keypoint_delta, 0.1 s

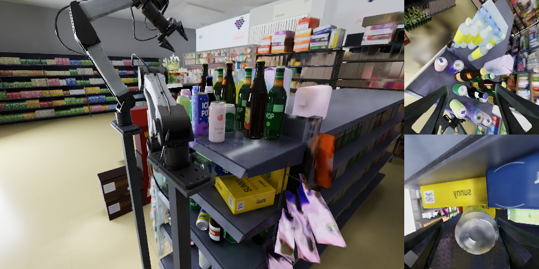R 9 390 631, 93 35 14, -12 -7 99, 94. L -108 -115 948, 62 65 43, 78 -54 -31, 82. Camera 482, 0 34 94, 100 0 0

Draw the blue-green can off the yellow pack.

R504492510501502508500498499 L500500500496503501503498499
